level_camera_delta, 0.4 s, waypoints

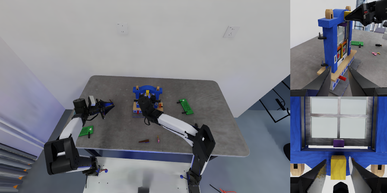R 24 616 534, 4 26 96, -100 0 4, 32. L -210 650 461, 88 15 46, 47 -2 -88, 24. Camera 890, 1 77 64, 100 -1 0

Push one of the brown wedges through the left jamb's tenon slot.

R506491468495501510501 L489541533482459504503
